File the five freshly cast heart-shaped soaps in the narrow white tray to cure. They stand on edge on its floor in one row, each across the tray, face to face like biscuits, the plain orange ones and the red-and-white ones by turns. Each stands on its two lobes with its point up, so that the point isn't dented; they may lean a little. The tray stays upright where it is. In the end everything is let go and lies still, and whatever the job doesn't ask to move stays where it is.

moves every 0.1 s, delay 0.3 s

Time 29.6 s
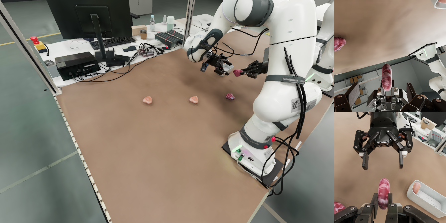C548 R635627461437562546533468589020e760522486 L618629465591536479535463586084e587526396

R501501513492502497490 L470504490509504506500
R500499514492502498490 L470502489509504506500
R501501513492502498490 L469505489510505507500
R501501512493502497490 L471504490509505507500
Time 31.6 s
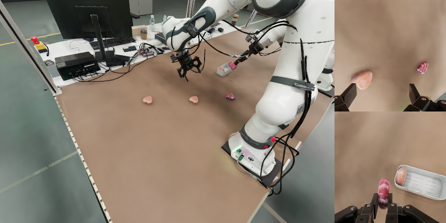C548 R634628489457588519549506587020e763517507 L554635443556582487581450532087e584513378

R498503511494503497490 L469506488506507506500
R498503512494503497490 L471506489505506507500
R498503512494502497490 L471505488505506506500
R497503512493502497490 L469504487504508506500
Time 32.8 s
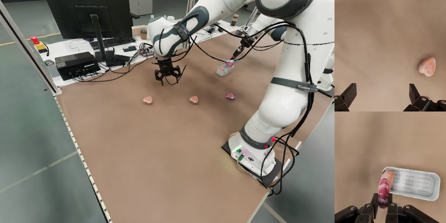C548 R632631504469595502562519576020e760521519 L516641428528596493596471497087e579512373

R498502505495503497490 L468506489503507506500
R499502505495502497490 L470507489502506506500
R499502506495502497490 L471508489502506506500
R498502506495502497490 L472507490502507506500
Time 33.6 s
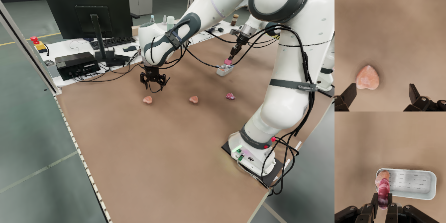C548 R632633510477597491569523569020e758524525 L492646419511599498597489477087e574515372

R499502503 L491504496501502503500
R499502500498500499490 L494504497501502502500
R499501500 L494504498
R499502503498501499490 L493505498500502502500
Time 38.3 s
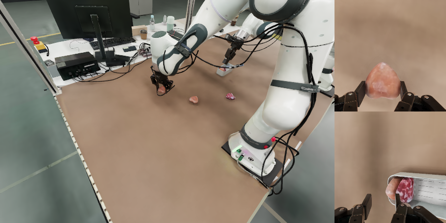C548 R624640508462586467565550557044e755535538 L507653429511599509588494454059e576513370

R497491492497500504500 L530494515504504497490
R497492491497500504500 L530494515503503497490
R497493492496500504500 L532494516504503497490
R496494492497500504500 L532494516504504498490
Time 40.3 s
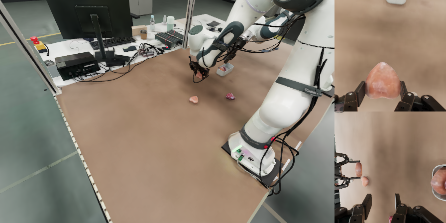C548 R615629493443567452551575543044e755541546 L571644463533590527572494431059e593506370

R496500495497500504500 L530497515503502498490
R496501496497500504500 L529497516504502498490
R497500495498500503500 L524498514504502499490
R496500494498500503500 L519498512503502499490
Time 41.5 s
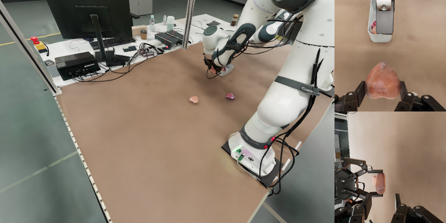C548 R611629488437557447544582536044e753551550 L597641477541585533565499424059e597506373

R499502497499501501500 L506499504502501499490
R499501498 L506499504
R499499498 L503500502
hold
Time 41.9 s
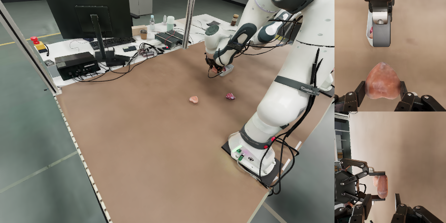C548 R610630487436555447543583535044e752553550 L600640479541584534564500423059e598506374

hold
hold
R494505495
R488509490499500501500
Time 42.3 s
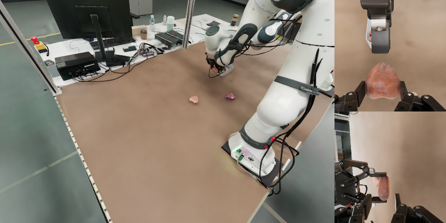C548 R610630487436555447543583535044e752554550 L601640480542584535563500423059e598507374

R485511488
R487510492
R493505496
R495503497
R498503498499500500460
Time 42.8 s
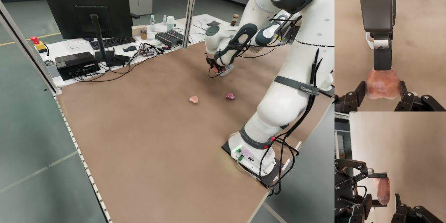C548 R606633483435554446542584534044e749558547 L601640480542584535563500423059e598507374

R498502500499500500460
R500500500500500500460
R500498500500500500469
R501500500500500500476 L500500500500500500528
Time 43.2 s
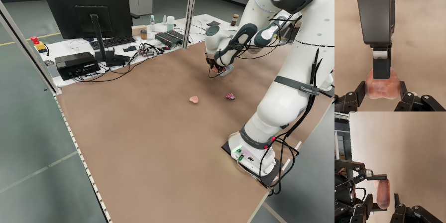C548 R604635482435554446542584533036e747560546 L601640480542584535564500423059e598507374

R501500500500500500477 L500499499500500500528
R501500500500500500477 L499497498500500500528
L498495497500500500521
R500499501 L493486493500500500512
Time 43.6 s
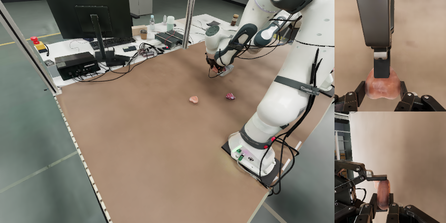C548 R604635482435553446542585533024e747560546 L601640480542584535564500423063e598507374

R501499500 L490480490
R507495506503500496490 L494480483498502503500
R513492513506500493490 L501486478496504507500
R517490518508499491490 L510495475496504508500
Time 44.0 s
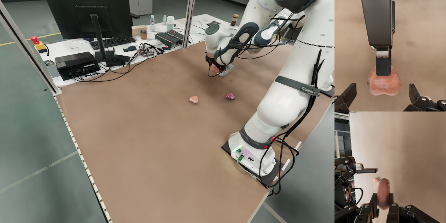C548 R604635482435553446542585533024e747559546 L599637479542584535564501423087e599505371

R517494517507499492490 L513499476496504508500
R516502517507500492490 L514505475496504508500
R516501518507500492490 L514506478496504508500
R516498516507500492490 L515506478497504507500
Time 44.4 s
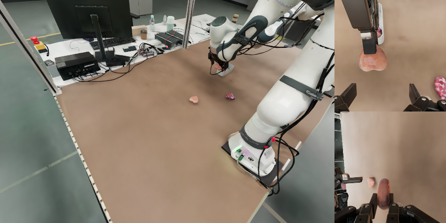C548 R609631488441563450549578540024e751548544 L600632470536588530560503420087e606501363

R516499517507500492490 L515507478497504507500
R515502518507500492490 L515508478496504508500
R515501518507500493490 L515509479496504508500
R515500518506499493490 L515509480496504507500
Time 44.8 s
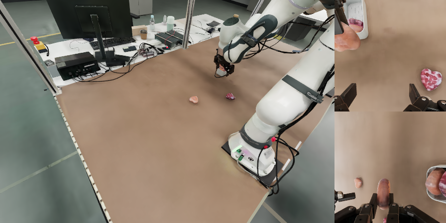C548 R616631495448574457557567547024e754537540 L606634462529593523554504416087e611500358

R516501518506499493490 L515509480497504506500
R515501518506500493490 L515510480496504506500
R514501518506500493490 L515510480496504507500
R512501512506499493490 L513510483496504507500
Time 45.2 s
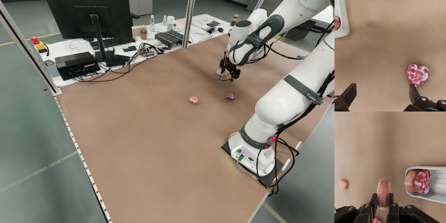C548 R623631503457582463563557553024e758530536 L613638453521596517548505412087e615499355

R508501510506499493490 L512509485497504506500
R506500508506500494490 L509508488497504505500
R506500509506500494490 L507507490497503505500
R507501511505500494490 L506507491496503506500
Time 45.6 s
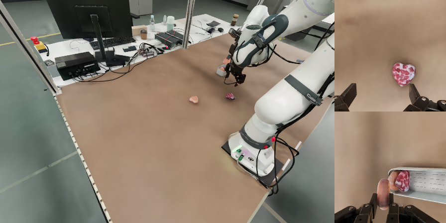C548 R629632509466589470568545558024e760527533 L620642446513599510542504409087e618499353

R507501510505500494490 L506508490496503505500
R503500505503500497490 L503505495498502503500
R503500504503500497490 L502504496498502502500
R504501505502499497490 L503505495498502503500
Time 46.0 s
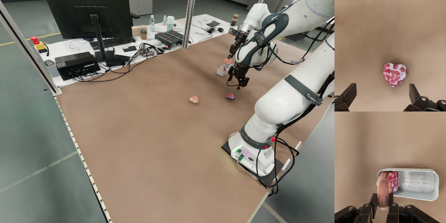C548 R632633513474594477571535561024e759525530 L623645442506600505537503407087e619499353

R504501507503499497490 L504506494498502503500
R501499503 L502504498
R502501502501500498490 L500505498499500501500
R503502503501500498490 L501506497498501502500
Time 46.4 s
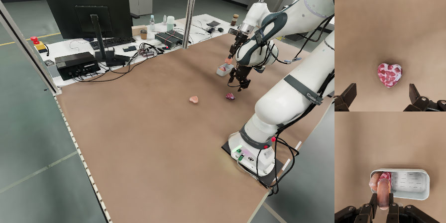C548 R634633515478596481572529563024e759525529 L625647440503600503534501406087e618499354

R503502505502500498490 L502507497498502502500
R501501503502500498490 L502506498
L500504499
L500501500
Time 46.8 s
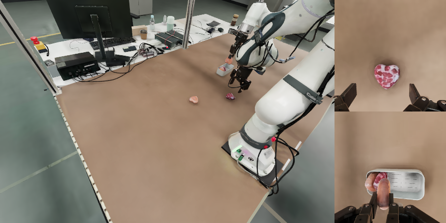C548 R635634517480597483573526563024e759525529 L626649439501600501533500405087e618500356

hold
hold
hold
hold
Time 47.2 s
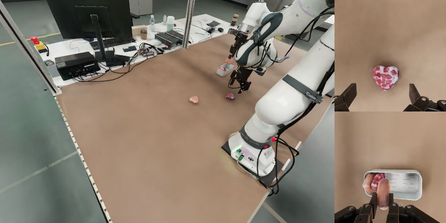C548 R636634518482597484573524564024e759525529 L626650438500600500532500405087e617500358

hold
hold
hold
hold
R500512499 L500514499500502501500
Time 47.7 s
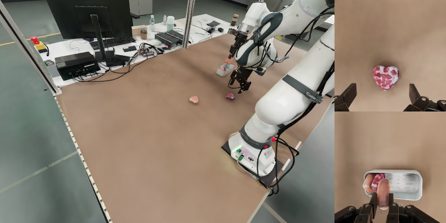C548 R635634518482597484573524564024e758526529 L626650438500600500532500405087e616500359

R500525499500499499490 L500527500500503501500
R499533499 L502534501500503499500
R498531501 L500529503500503499500
R499523501 L499519503
R499520500 L502515502
R498515499 L502512501500500499493
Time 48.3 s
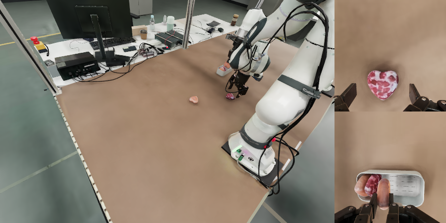C548 R636644517483597483573523564024e755529529 L626660438500600499528499404087e609503368

R498511499 L500509501500500499492
R498506499 L500505501500500500460
R498504500 L501502501500500500460
R498503500501501500514 L501501501500500500460
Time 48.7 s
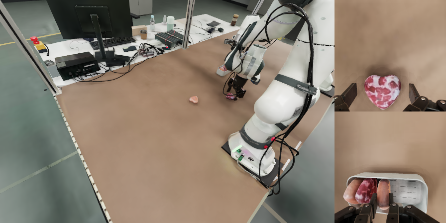C548 R635652517483597483573523564024e752533530 L626665438500600499527500404083e605506375

R499503500 L501501500500500500460
R500499500495500506500 L501501500500500500460
R500494501490500513496 L501500500500500500460
R501492502487500516500 L501494500500500499460
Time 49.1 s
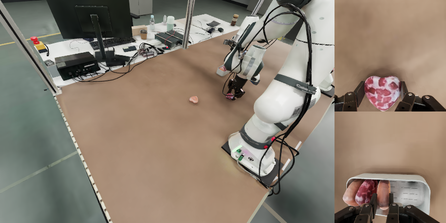C548 R635653516483597484573523564027e752534530 L626666438499600500527500404061e605507376

R501494497488500514500 L500488500
R494493488492499509514 L500481501503508502490
R492495489496499504515 L501480502506516504490
R491494490499500501518 L504483505507518505490
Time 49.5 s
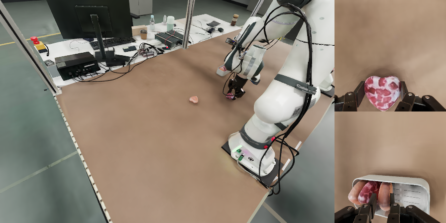C548 R634651517468591472568543560027e756533537 L627665438500600500527500404061e606506375

R491494491499500501509 L503485508507517505490
R494497495500500500506 L504487512507517506490
R496497497 L506487512507518507490
R497491497 L506488513506518507490
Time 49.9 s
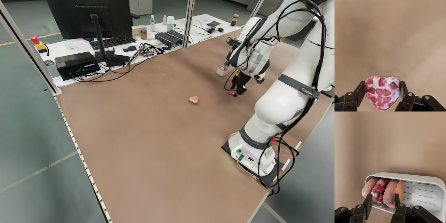C548 R631649513463587467565550558045e757535541 L628657440495600508506508400061e610502367

R498487497 L506489515506517507490
R500479499 L506490516505517508490
R500475499 L506491515505517509490
R505474493499492501500 L507491516505516509490
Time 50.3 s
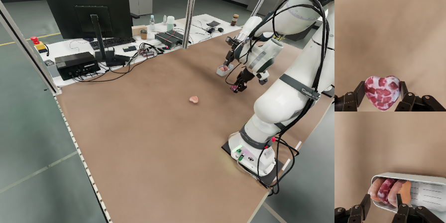C548 R629647512463587467565550558048e756534539 L630652445489598519478516404061e613501364

R510477487499484502500 L507492516505516509490
R513481483498480504500 L507493516504516509490
R513484482498480504500 L508493516504516510490
R513487477497481505500 L507494515504516510490
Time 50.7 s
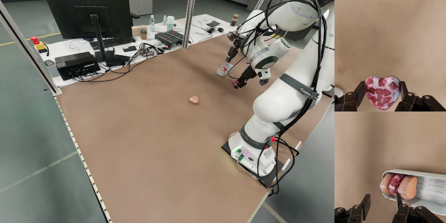C548 R630637510464586464559550563048e759530539 L633648452483594530452518414061e614501364

R513488477497482505500 L507495514504516511490
R514489477496482506500 L505497511503516511490
R514490477496482506500 L505497510503515512490
R512491478496482507500 L504497508503515512490
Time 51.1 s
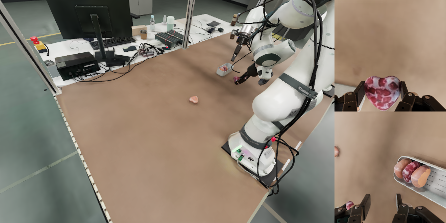C548 R635631502471583453536555575048e762530544 L636645458478589540430514430061e614502365

R511493479496483507500 L504497509503515512490
R509495482496484507500 L504497509503515513490
R507497486496485508500 L504497509502514513490
R505498488496486508500 L505497508502514514490
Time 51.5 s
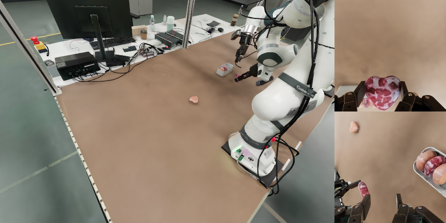C548 R640627492478578442509561579048e764533549 L637644462473583549415503448061e615502367

R505498488496486507500 L504497509502513514490
R504499488497488506500 L504498508502511512490
R502499490497491506500 L504499507501509510490
R502500492498494505500 L502498505500507508490
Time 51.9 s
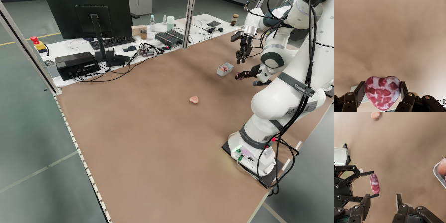C548 R643627486483573433485565574048e764538553 L639642465468575558407486467061e616503368

R502500496498497503500 L501499504500504505490
R501500497499497502500 L502499503500503504490
R501501495499496503500 L502499504500504505490
R500502493498495503500 L503498504500505506490
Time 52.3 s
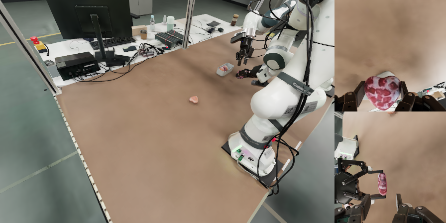C548 R644627482486569429472566569048e762542555 L640641468466570563406474478061e617504370

R500502493498496503500 L502498504500504505490
R500501497 L501500502500502503490
hold
R500498500
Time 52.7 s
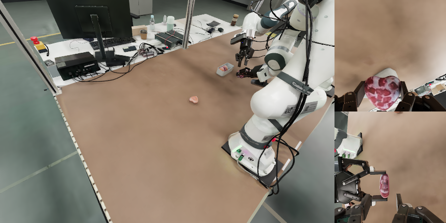C548 R644628480488567426466567566048e762545556 L640640469464567565407467483061e617504371

hold
hold
hold
hold
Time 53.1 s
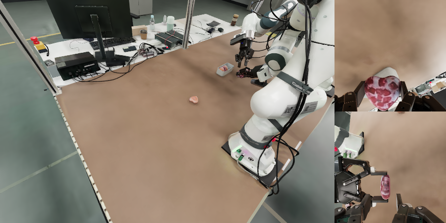C548 R644629480488566426464567565048e761546557 L641640469464567565407466484061e617504371

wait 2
R498506494500499500500
R495512487500498499500
R494515484
R493514487499498499500
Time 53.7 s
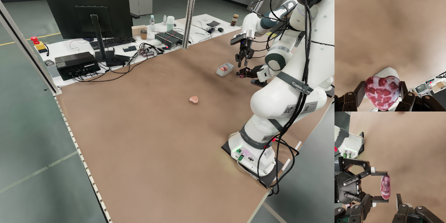C548 R644628479488566426464567565048e761546557 L641640469464567565407465484061e617504371

R497508494500498500492
R498506497500499500492
R498503497500500500460
R498502498500500500461
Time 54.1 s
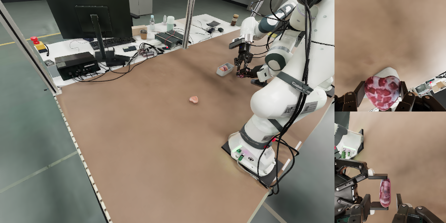C548 R643633474491566426463567564047e757549554 L641640469464567565407465484061e617504371

R499501499500500500464
R499501500500500500473
R499500499499500500480 L500500500500500500527
R499500499499500500480 L500500500500500500527
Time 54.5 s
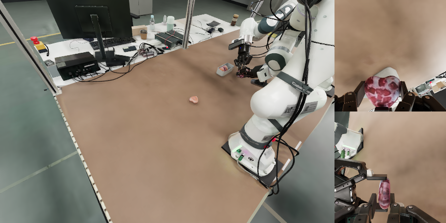C548 R642634473491566426463567564024e756550554 L641640469464567565407465484061e617504371

R499500499499500500480 L501498498500500500527
L502496496500500500520
L505489489500500500511
L508483482
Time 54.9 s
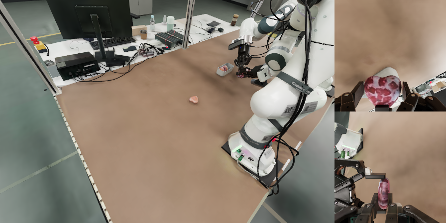C548 R642634473491566425463567564020e756550554 L641640470464566566408465484072e617504371

R501497506502503497490 L500483478501494493500
R501493511504506494490 L489488477501489487500
R501492516506508493490 L478496480500487485500
R502493515506508493490 L476498482500487485500
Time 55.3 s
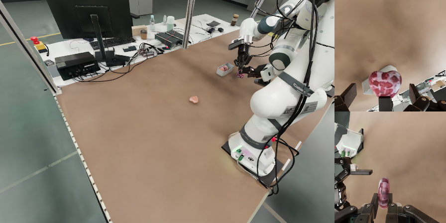C548 R642634473491566425464568564020e756550553 L643636465464567566407467483087e619502365

R501499515506508493490 L476500483500486485500
R500500515505508494490 L475500484500486485500
R500499515505508494490 L475501485500486486500
R501498516505508494490 L476502485500486487500
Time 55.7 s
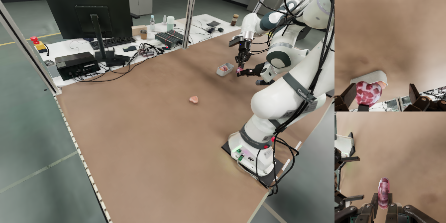C548 R642631479490572431478566572020e758543551 L635634458467573560407487465087e621499353

R501499516505508494490 L475502485500485487500
R500499515505508494490 L475501486500485487500
R500501516505508495490 L475502486500485487500
R500500516505508495490 L475503486499485487500
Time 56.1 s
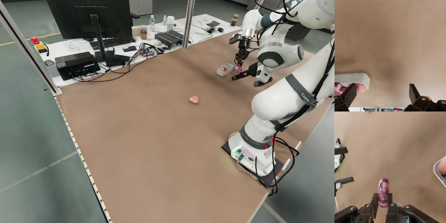C548 R642631486489577438492562578020e759538549 L625635452470579553416505446087e620499347

R500500516505509495490 L475503487499484488500
R500500516505509495490 L475502488499484488500
R501501516505508495490 L476502487499484489500
R500501516505508496490 L475502487499484488500
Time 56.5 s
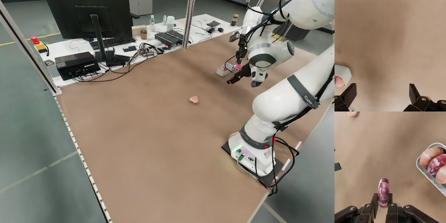C548 R641630492488582444507557582020e760534546 L614636447474585546433519428087e619498344

R500501516505508496490 L475503487499484489500
R499501517505509496490 L476503488499484489500
R500502517505509496490 L476503488498483490500
R500502517505509497490 L476503488498483490500
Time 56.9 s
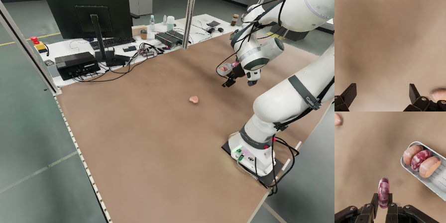C548 R641631498487586451520551584020e761531543 L603637442478589539457527414087e616498342

R499501516504508497490 L476503488498483491500
R500501516504508497490 L476503489498483491500
R500502515504508497490 L476503489498483491500
R500501512505508497490 L476504489498483491500
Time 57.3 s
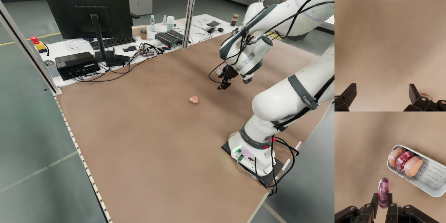C548 R641631505486589458533545583020e762528541 L593639437482593531485529406087e612498340

R500501509505508498490 L476504489497483492500
R500501509505509498490 L476504490497483493500
R501502510504509498490 L476504492497482493500
R500502509504507498490 L478506492497484494500
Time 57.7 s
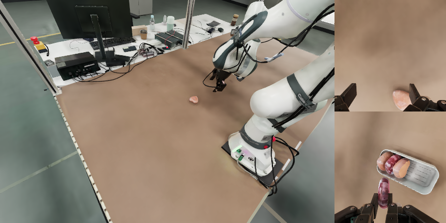C548 R640631510485592464545539581020e762527539 L582641432486596524513526404087e607498339

R500501506503504499490 L486504495498490496500
R500501505503504499490 L490502497499492497500
R500500506502504500490 L490502496499491497500
R500500506502504500490 L489503497498491497500
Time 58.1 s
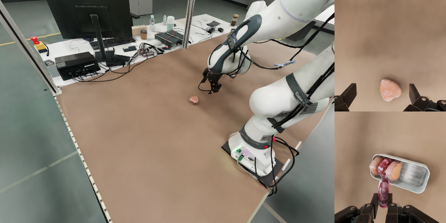C548 R640632513484594470554534577020e762525536 L572643428490598517537519409087e604498340

R501501504502503500490 L491502499499493498500
R501501503502502499490 L495501499499495498500
R500500503502503499490 L495501498499494498500
R500500506502504499490 L495501498499492497500
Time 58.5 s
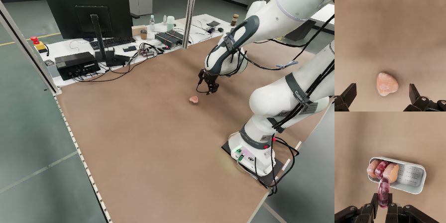C548 R640632514483595472558532575020e762524535 L568644426492599513549515414087e603498342

R501500507502504499490 L494502499498491497500
R501501506502504500490 L494502499498491498500
R501501503 L496501501499495499500
R501500502 L499500501
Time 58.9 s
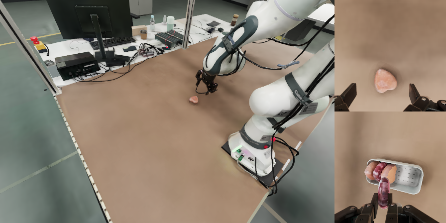C548 R640632516483595475562530573020e762524534 L566645425494599511557512419087e603498343

hold
R500499502
hold
hold
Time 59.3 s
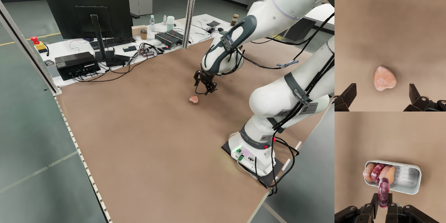C548 R640632516483596476563529572020e762524533 L564646425495599508562510422087e602499345

R500501504502503499490 L496501498499493498500
R500502507503506499490 L491503495497487497500
R500501505502504499490 L491502497497491498500
R500501504501503500490 L492503499498493499500
R500501505501503499490 L494503498498491498500
